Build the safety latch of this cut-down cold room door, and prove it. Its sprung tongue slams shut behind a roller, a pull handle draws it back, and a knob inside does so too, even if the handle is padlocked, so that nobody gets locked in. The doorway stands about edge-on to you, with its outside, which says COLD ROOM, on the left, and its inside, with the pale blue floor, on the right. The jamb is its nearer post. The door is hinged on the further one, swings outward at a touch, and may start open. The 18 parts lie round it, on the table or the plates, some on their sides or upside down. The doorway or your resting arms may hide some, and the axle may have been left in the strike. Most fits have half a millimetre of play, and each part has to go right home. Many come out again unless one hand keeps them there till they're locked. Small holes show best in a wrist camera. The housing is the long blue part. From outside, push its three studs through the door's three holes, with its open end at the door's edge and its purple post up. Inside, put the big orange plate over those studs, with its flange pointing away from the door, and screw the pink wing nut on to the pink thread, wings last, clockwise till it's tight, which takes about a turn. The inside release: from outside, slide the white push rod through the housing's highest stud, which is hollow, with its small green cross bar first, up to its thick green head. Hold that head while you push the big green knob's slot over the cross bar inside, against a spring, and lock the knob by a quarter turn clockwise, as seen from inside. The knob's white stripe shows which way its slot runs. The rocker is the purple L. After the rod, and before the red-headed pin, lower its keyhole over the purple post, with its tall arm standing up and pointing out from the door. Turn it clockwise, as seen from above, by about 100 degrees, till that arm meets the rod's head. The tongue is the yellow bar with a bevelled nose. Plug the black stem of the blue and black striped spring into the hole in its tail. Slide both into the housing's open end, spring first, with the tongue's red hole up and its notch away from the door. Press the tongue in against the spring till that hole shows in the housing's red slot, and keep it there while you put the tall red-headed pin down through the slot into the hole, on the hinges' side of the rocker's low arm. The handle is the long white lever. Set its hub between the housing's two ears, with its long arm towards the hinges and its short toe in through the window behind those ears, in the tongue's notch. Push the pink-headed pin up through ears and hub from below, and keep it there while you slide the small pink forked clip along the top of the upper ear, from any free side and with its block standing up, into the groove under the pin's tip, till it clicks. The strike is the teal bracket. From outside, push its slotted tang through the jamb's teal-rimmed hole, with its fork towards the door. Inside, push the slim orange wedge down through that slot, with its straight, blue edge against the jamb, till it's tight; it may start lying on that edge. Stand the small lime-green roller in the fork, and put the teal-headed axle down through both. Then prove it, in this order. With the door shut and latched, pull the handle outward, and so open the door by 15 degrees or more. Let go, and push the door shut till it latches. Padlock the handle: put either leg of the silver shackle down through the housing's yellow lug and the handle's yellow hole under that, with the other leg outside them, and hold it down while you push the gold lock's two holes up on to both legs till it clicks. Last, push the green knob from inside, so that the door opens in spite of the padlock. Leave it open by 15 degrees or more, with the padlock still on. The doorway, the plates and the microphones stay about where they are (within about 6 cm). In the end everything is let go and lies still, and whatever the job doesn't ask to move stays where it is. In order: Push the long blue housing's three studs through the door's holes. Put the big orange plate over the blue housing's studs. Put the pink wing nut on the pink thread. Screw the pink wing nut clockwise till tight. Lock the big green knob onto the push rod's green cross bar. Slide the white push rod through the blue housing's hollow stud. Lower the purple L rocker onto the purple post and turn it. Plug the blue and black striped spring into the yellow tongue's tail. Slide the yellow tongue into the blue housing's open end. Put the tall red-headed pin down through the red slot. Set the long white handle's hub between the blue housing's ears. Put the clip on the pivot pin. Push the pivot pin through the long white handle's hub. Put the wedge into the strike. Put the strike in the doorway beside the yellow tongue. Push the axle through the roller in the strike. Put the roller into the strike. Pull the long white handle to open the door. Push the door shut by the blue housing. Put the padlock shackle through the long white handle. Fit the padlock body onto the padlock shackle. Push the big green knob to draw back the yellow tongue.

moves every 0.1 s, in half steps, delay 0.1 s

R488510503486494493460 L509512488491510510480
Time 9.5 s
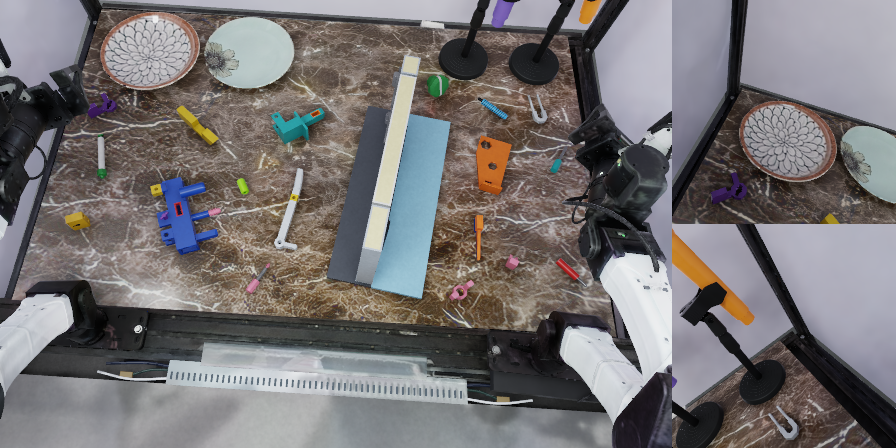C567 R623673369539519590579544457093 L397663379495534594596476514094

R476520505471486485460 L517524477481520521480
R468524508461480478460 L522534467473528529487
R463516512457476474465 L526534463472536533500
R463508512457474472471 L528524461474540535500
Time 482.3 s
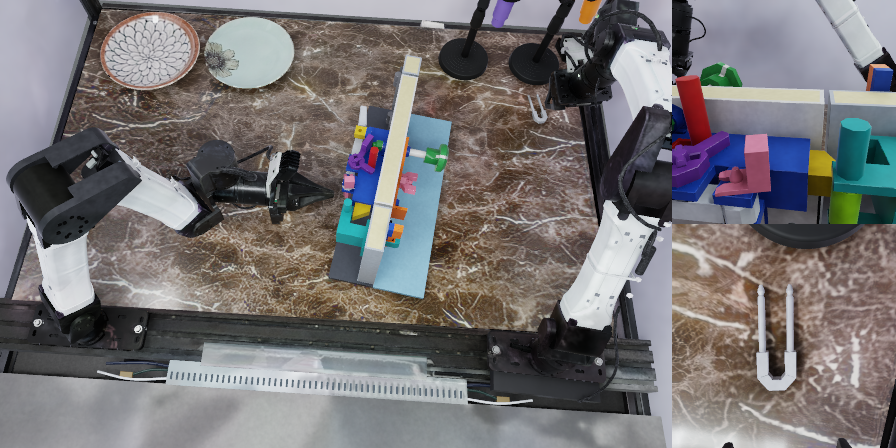C567 R619715408497596529599500511042 L507694344600499494494500400000

R495562518
R495556516
R493560512496502500500
R492558508
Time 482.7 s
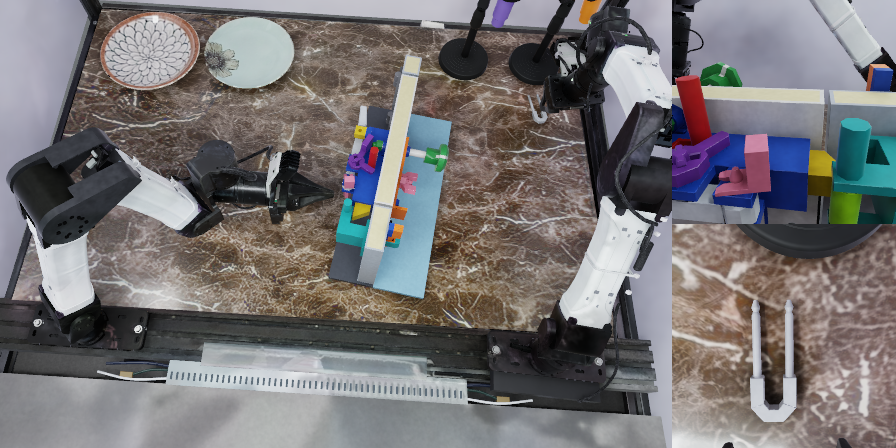C567 R619720411497595530599499511042 L507694344600499494494500400000

R492556506494502502500
R492552504494502502500
R492550504494502500500
R490548504
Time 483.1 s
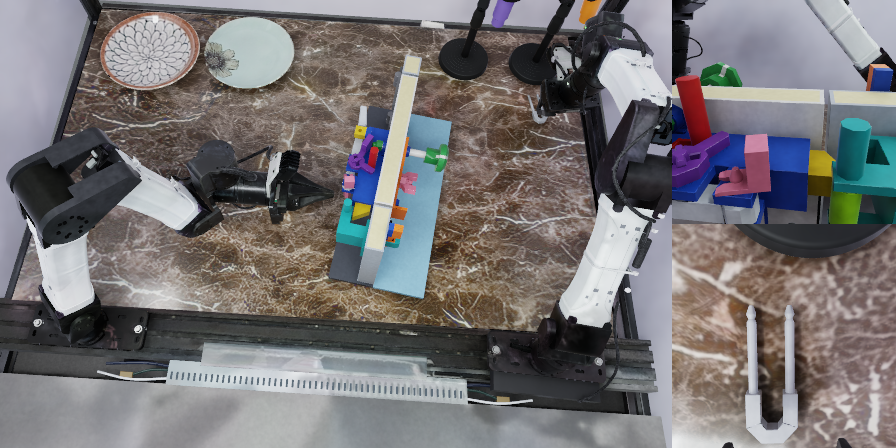C567 R620724411497596529599500511042 L507694344600499494494500400000

R490548504
R490544502
R492540500
R492536500
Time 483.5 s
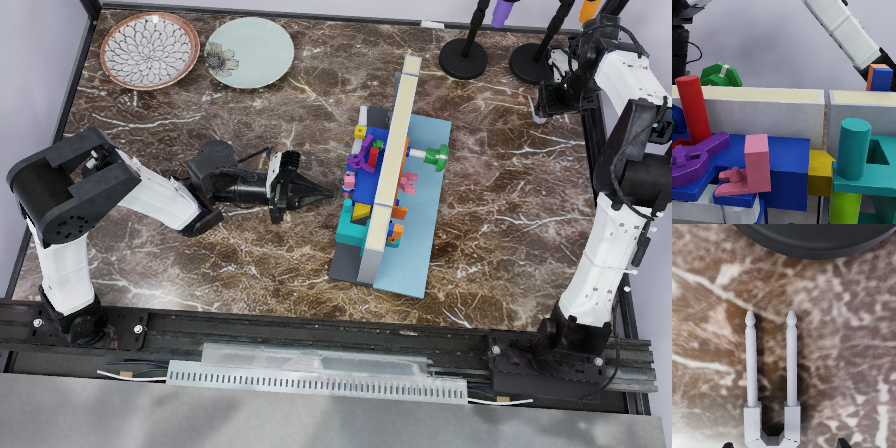C567 R619726412497596529599500511042 L507694344600499494494500400000

R492534500494502500500
R492534498494502500500
R492534498
R494528500
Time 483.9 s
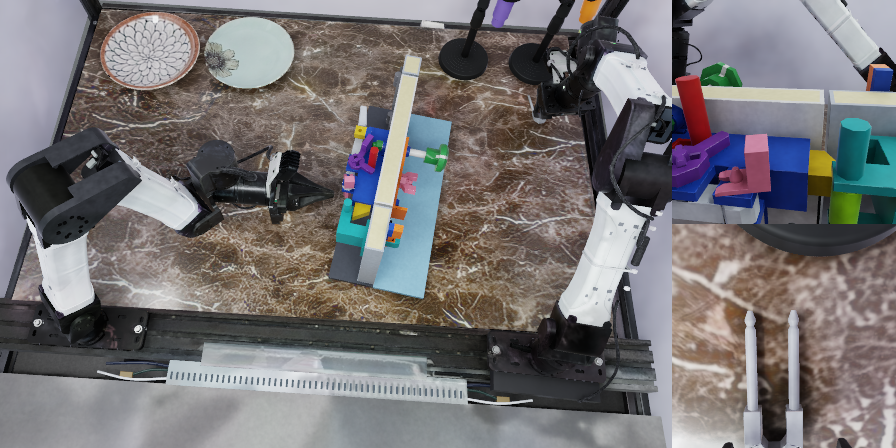C567 R619728412497596528599500511042 L507694344600499494494500400000

R498516500
R500504502
hold
hold
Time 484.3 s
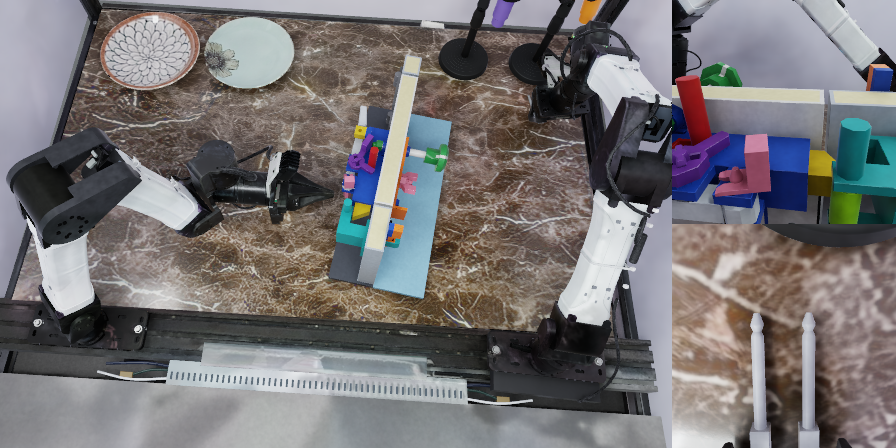C567 R618731412497596526599501510042 L507694344600499494494500400000

hold
R502498500500500500474
R500498500500500500474
R500496500500500500484
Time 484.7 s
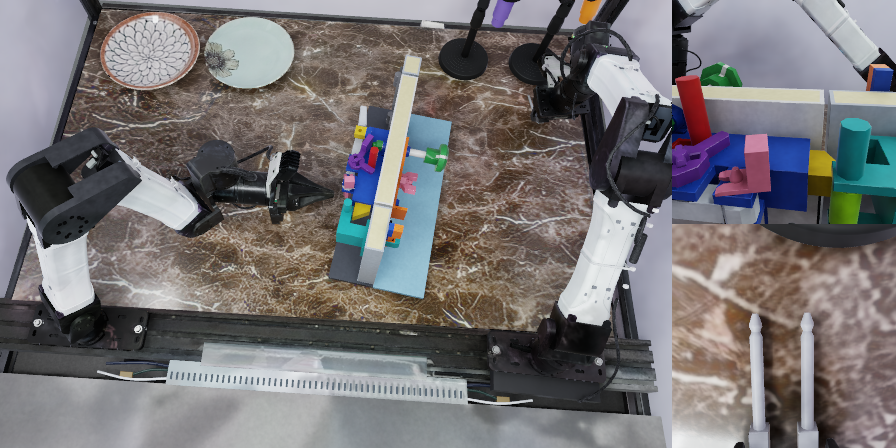C567 R618731412497596526599501510030 L507694344600499494494500400000

R500498500500500500490
R500498500500500500490
R500498500500500500490
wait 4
R500468496500496500490 L486494509486492503539
R498440492498494500490 L471488517470484505539
R488418499510484496490 L455474522456478506529
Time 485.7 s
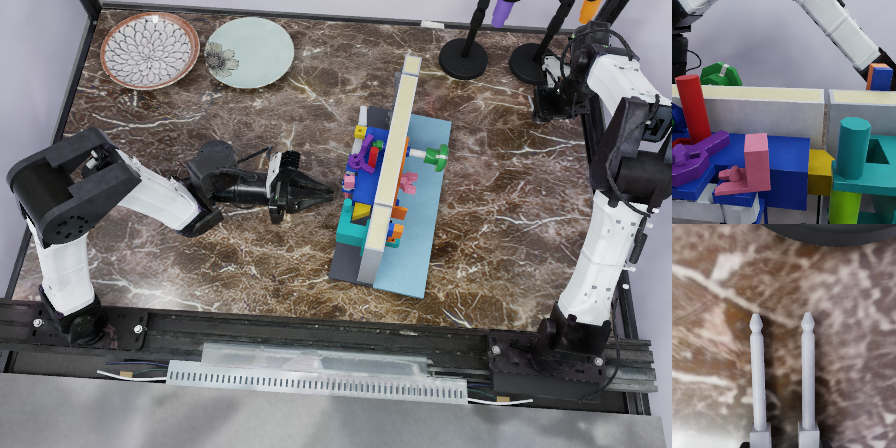C567 R618730412497597526599501510027 L506695344600500494494498400024

R478400509525476489490 L445450529450472502500
R460398494531466486490 L446434537448468497500
R443400479533462486490 L450440537444468497500
R455422488527470489490 L465466530454476498500
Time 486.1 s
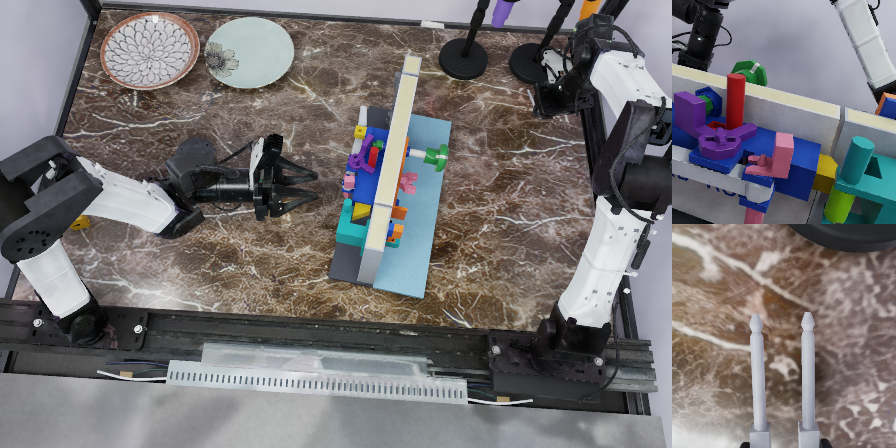C567 R614722409497595530598497518027 L500688346600501505505478402039

R458428494531468486490 L474470535452478498500
R458432496535464486490 L480468541450478496500
R447432485537458484490 L484456551446478495500
R439416487543456482490 L491438557447476491500
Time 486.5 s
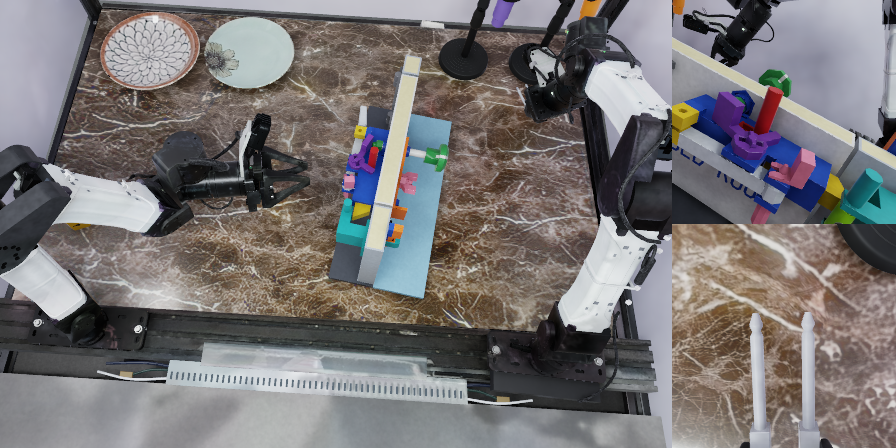C567 R607716405496592538594491532027 L496685350599504514515458410039

R436404497549454482490 L501428562449478488500
R438408497549456482490 L507430564449478486500
R440414495547456482490 L507434566447478487500
R440418493547458482490 L507436566447476485500
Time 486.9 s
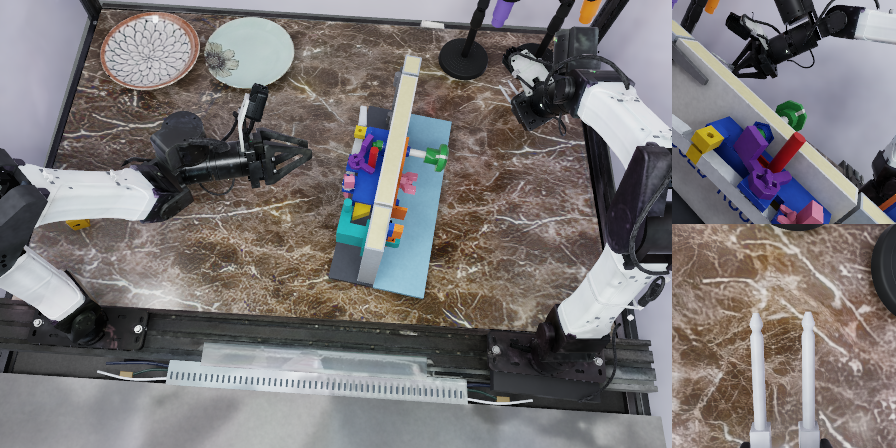C567 R596706400493585552585478548027 L498677357597505523521438424039

R440418493547458480490 L505436568447476485500
R438414493549458480490 L505436568447476483500
R436412497551458479490 L505436570445476483500
R436410499551460479490 L506440572445474481500
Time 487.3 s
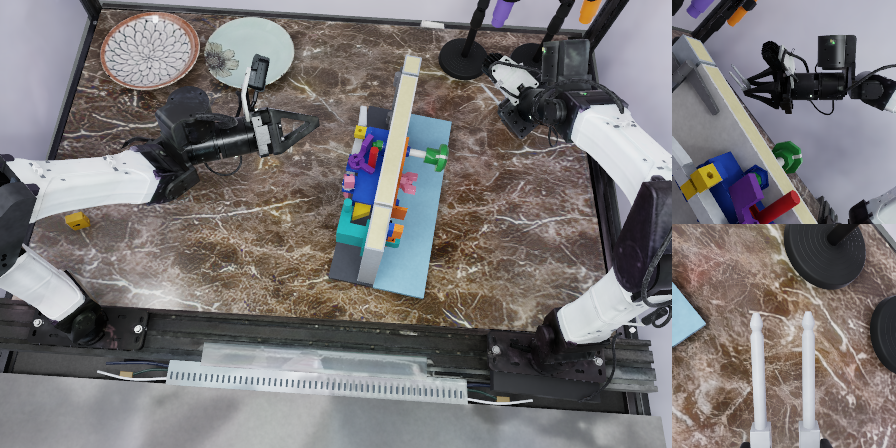C567 R586698397487577563572463559027 L500669365595505531523422442039

R434412501551460479490 L506448572443474481500
R434412505551460479490 L506454574443474481500
R432412509553462479490 L506454574445474481500
R432412511553462479490 L506450574447474479500
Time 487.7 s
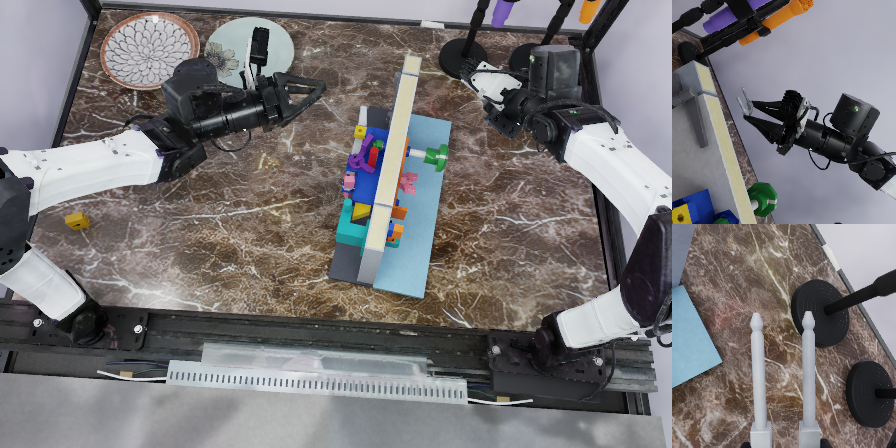C567 R575689395479565573556447564027 L503661374592506539521409465039

R429410516555462481490 L503454570447474479500
R427406518555464481490 L499458566447476479500
R427404520557466481490 L497464558453478480500
R423402520557466483490 L495468552461480482500
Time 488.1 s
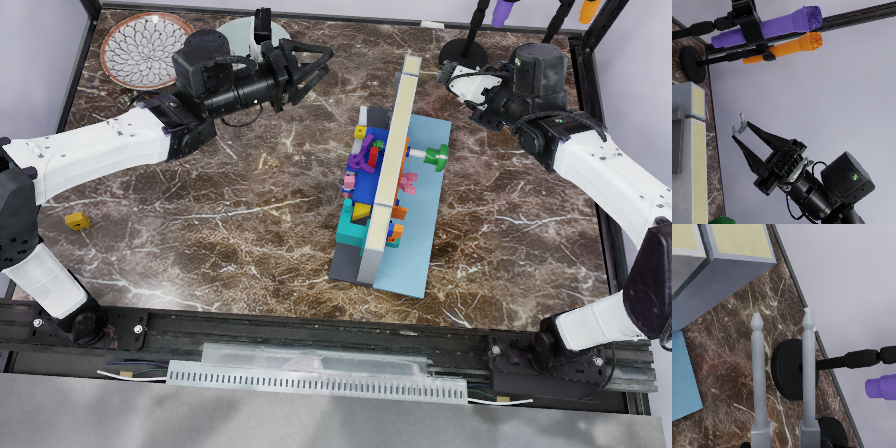C567 R564681397470553579538431561027 L505654383588508547515402489039

R447416517547476488490 L494476538473484487500
R447416521548478490490 L498474534481488489500
R441414523552478489490 L502470532487490489500
R449422521544480492490 L501468528492492490500
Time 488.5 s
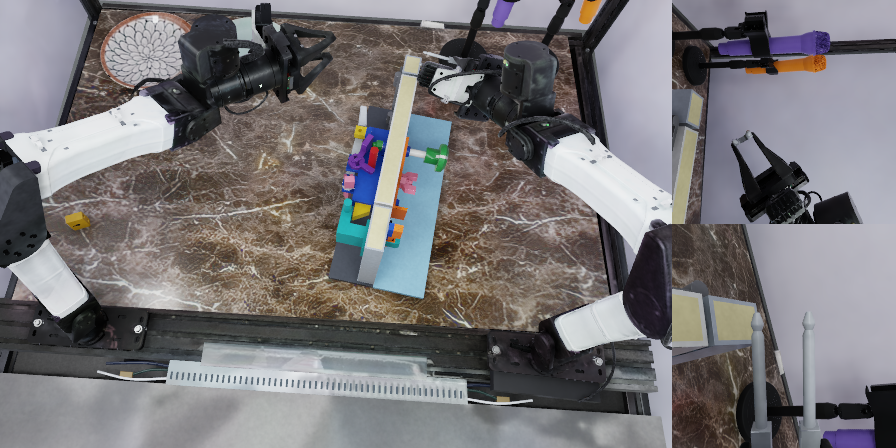C567 R555674398463541583526419552027 L506653388586511551511401502039

R439418523548480490490 L515470529496494490500
R437408525552480489490 L532474532498496492500
R443410525548484494490 L531476528500496494500
R441406523550484494490 L521480517500496494500
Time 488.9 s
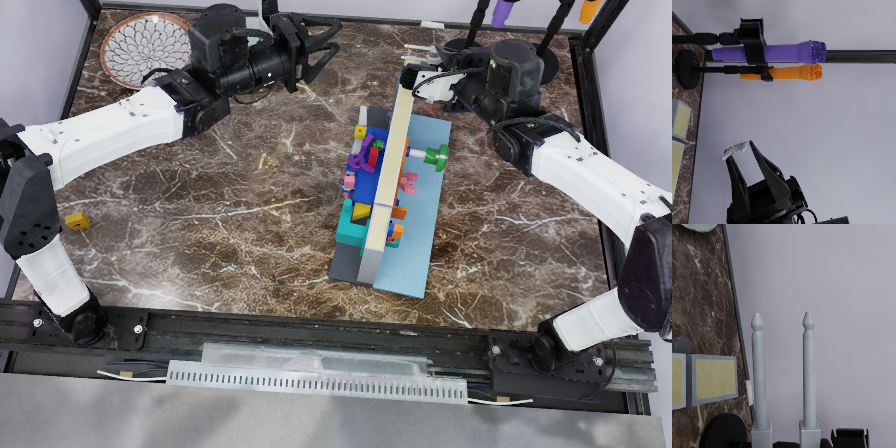C567 R546669400456532584516411542027 L510651392585510552509400505039

R447408521548486496490 L504480506
R447408521548488496490 L500472500502498494500
R461420516540490498490 L502470498502500494500
R467426514538492498490 L502470498502500494500
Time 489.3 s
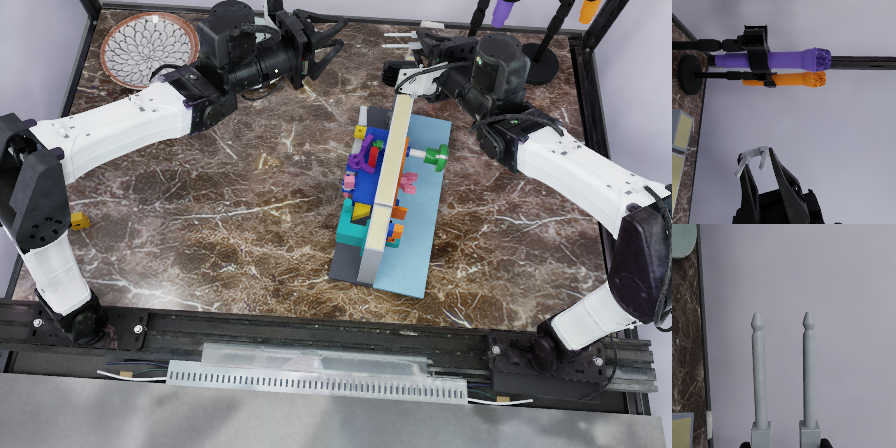C567 R538663402451521585510405530027 L511652394584511553509401506039

R475430513534494500490 L502472498502500494500
R473430513534494500490 L502478498
R472434509532494500490 L500488496
R474434509530496501490 L500492498
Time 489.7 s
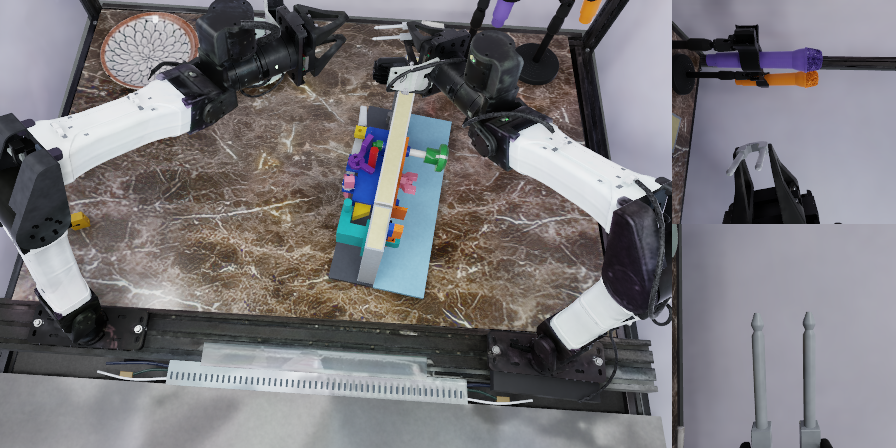C567 R535660403449515585507403522027 L511650394584509553507400506039

R478436507528496503490 L498492498
R478438507526496503490 L498494498
R480440507526496503490 L498494498
R482444507524496503490 L498494498
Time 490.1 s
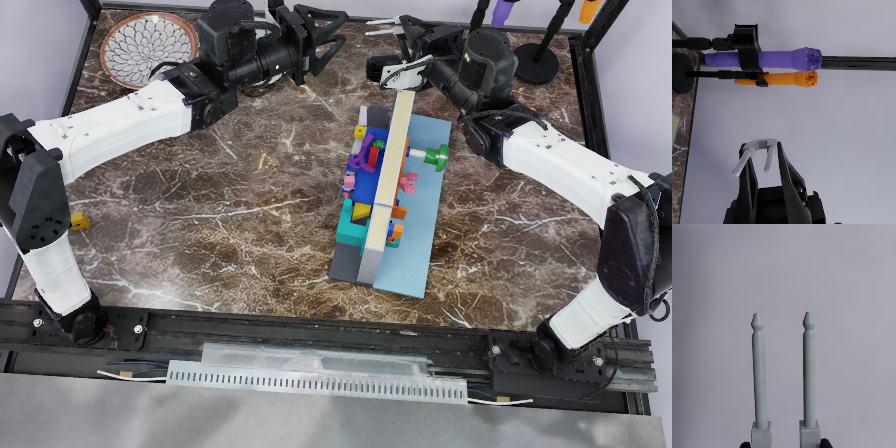C567 R532657404447511584505401516027 L511650394584509553507400506039

R486448505522498503490 L498494498
R492450504520498503490 L498494498
R494452502518498503490 L498494498
R496454502518498505490 L498494498
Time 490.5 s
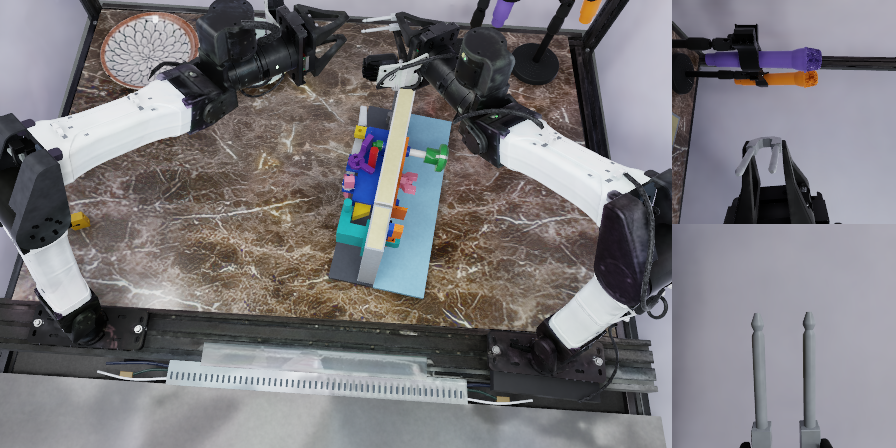C567 R530656404446509584504401514027 L511650394584509553507400506039

R496454504516500505490 L498494498
R496460502514500505490 L498494498
R498472502510500504490 L498494498
R498486500 L498496500
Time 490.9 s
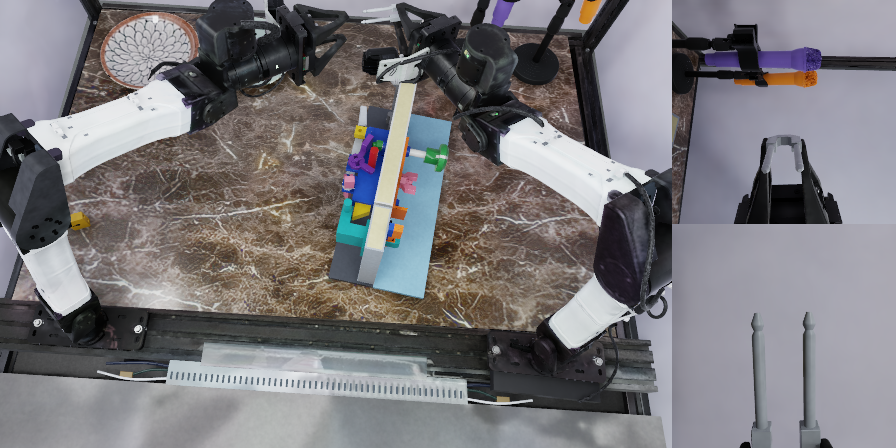C567 R530651405446503584506400507027 L511649394584509553507400506039

hold
R500504500
R500506500
R500506500
R500506500
R500506500
R500504500
R500504500
R500504500
R500504500
R500504500 L516502505502506500500
R500504500 L532500508502512502500
R500504500 L543500518502512502500
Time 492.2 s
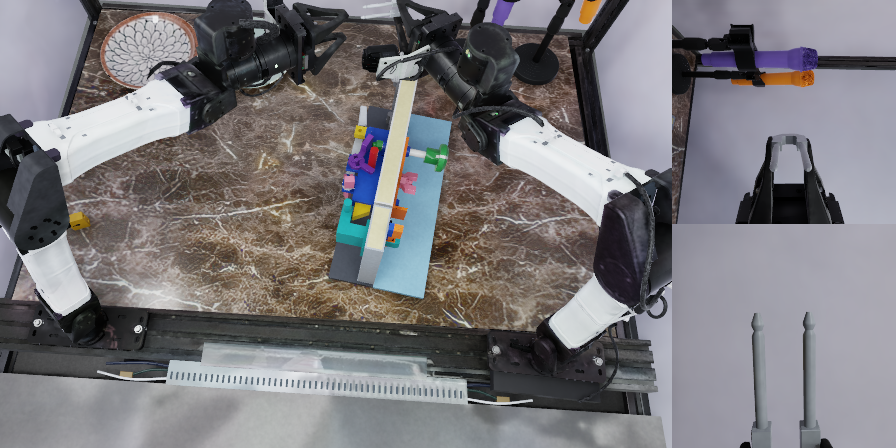C567 R530650405446501584507400505027 L511648394584507553506400505039

R500504500 L549512524500510504500
R500504500 L541534524496506506500
R500504500 L535546526494500510500
L535544522492500508500
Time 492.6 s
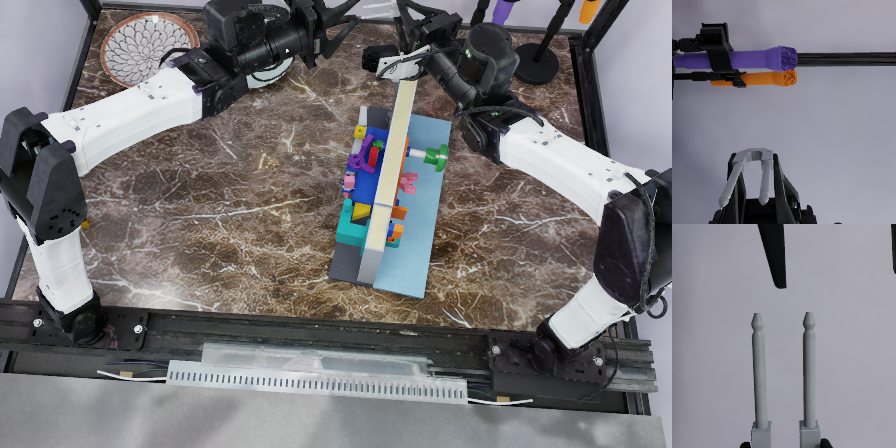C567 R530650405446501584507400505027 L516644398586503552503400502039

L537538520494500508500
L535534516494500508500
L533536514494500508500
L529538515492500508500
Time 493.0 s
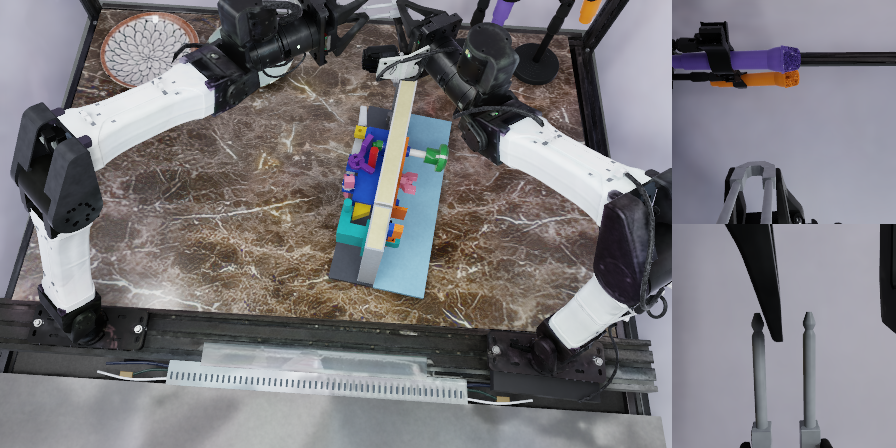C567 R530650405446502584506400506027 L520644400586503551503400502039

L527540515492500508500
L527540517494500508500
L527540517494500508500
L523540513494500508500
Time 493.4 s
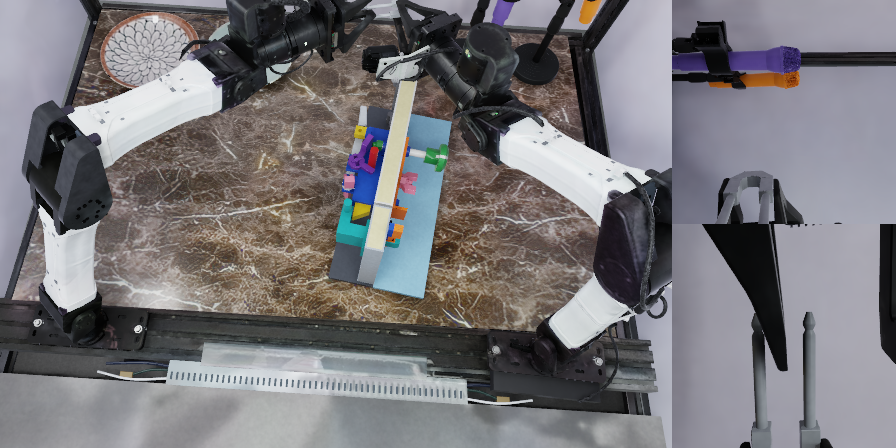C567 R530650405446502584506400506027 L522644401586503551503400502039

L518538509492500508500
L514538505492500508500
L514536505494500508500
L512538505494500508500
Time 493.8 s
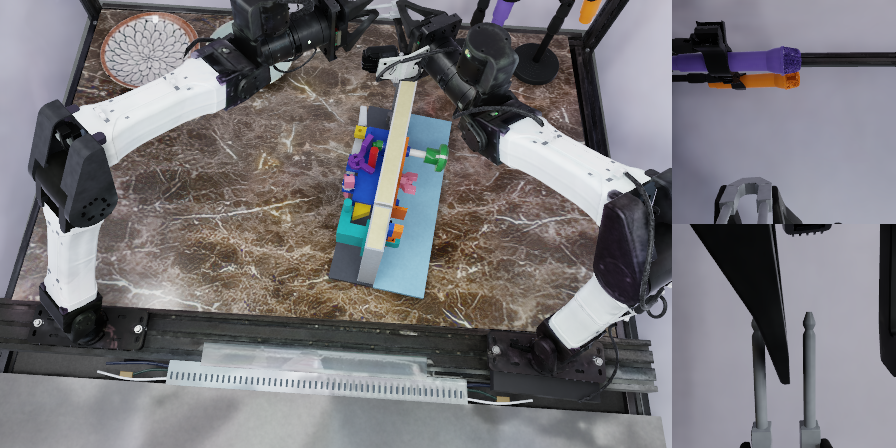C567 R530650405446502584506400506027 L523644402586503551503400502039

L512538505494500508500
L510536506494500506500
R500494498 L508532504494500506500
R500490498 L506528502494500506500
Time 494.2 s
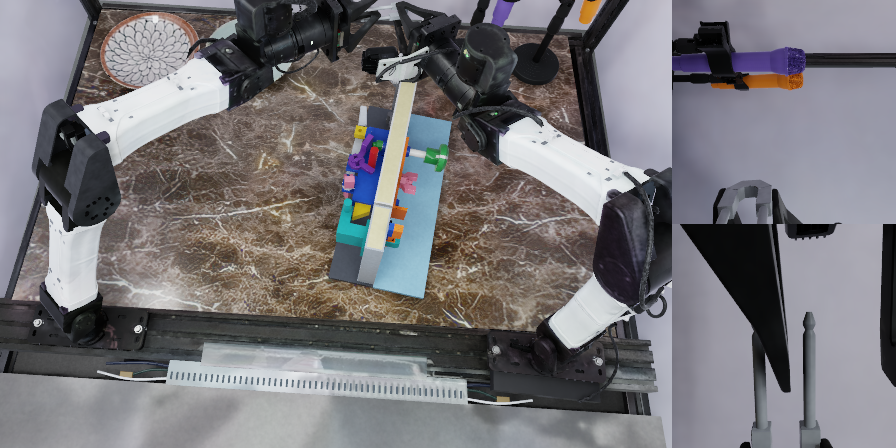C567 R530652405447504584505400508027 L524646402586504551503400502039

R500486498 L504522500496500504500
R498484496506498504490 L504520500
R498484496506498504490 L502518500
R498484496506498504490 L504518500
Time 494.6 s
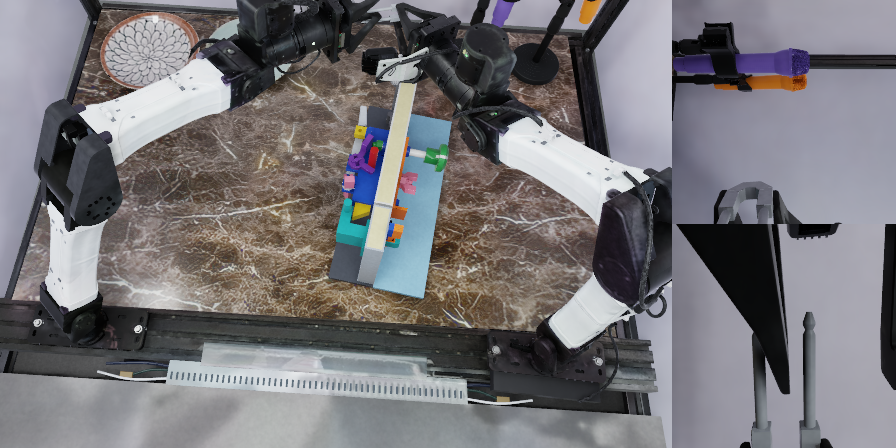C567 R530652405447505585505400508027 L524647403586505551504400503039

R500484496506498504490 L502518500
R500484496506498504490 L502518500
R498484496506498502490 L502518500
R498484496506498502490 L502518500
R498484498504498502490 L502516500
R498484498 L502516500
R500484498 L502516500
R498484498 L502516500
R498486498 L502514500
R498484498 L500514500
R498486498 L502514500
R498486498 L502514500
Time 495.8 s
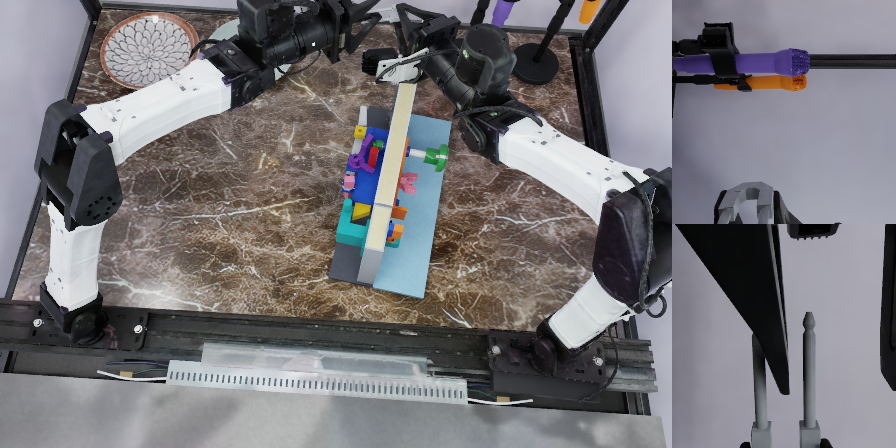C567 R530652405447505585504400508027 L525647403586504551504400503039

R498486498 L502514500
R498486498 L502514500
R498486498 L502514500
R498486498 L502514500
R498486498 L502512500
R498486498 L500510500
R498486498 L500510500
R498486498 L500510500
R498486498 L500510500
R498486498 L500510500
R498486498 L500508500
R500486498 L500506500
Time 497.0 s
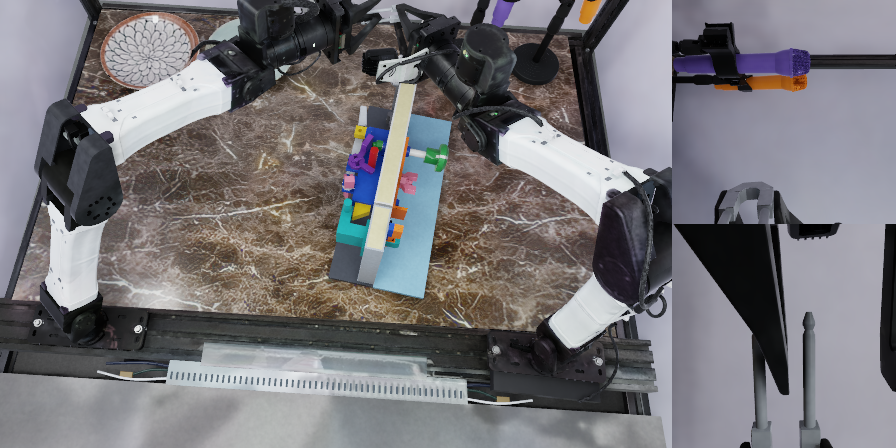C567 R530653405447505585504400509027 L525647402586505551504400503039

R500484498 L500506500
R498486498 L500506500
R498486498 L500506500
R500486498 L500506500
R500486498 L500506500498500502474
R500486498 L500506500498500502474
R500490498 L500500500500500502484
R500494498 L498490500
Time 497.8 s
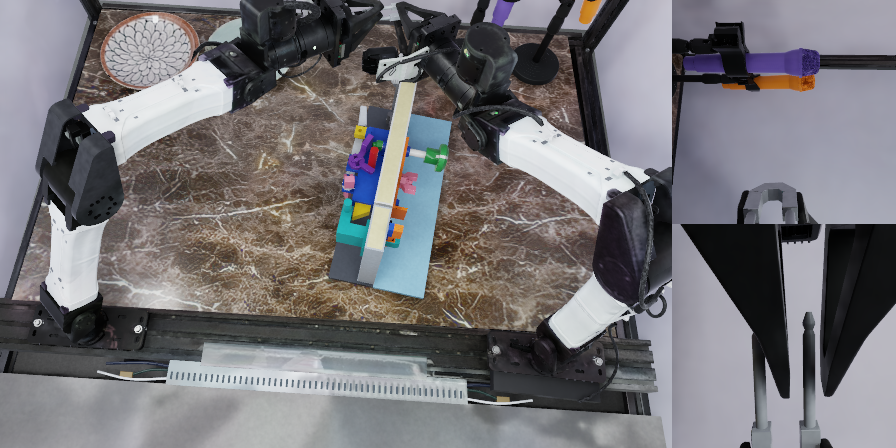C567 R530652405446504584505400508027 L525649403586507551505400504013

R500494498 L498488500
R500494498 L498490500
R500494498 L498490500
R500494498 L498490500
R500494498 L498490500
R500494498 L498490500
R500494498 L498490500
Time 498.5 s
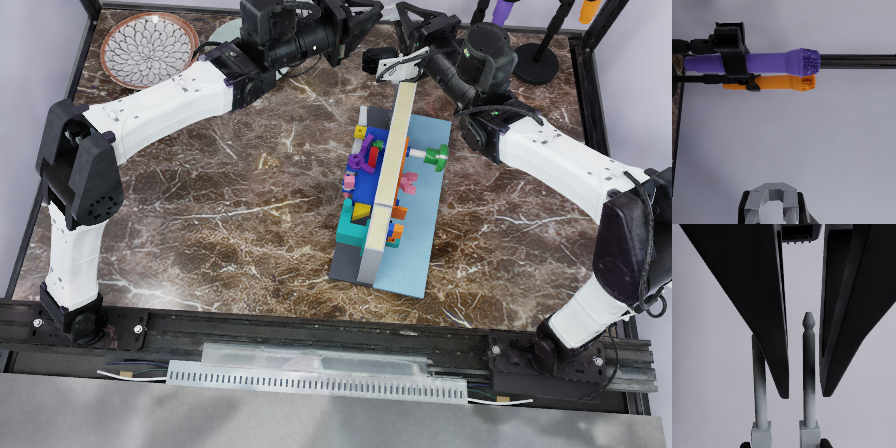C567 R530652405446504584505400508027 L525649403586507551506400504013

R500494498 L498490500
R500494498 L498490500
R500494498 L498490500
R500494498 L498490500
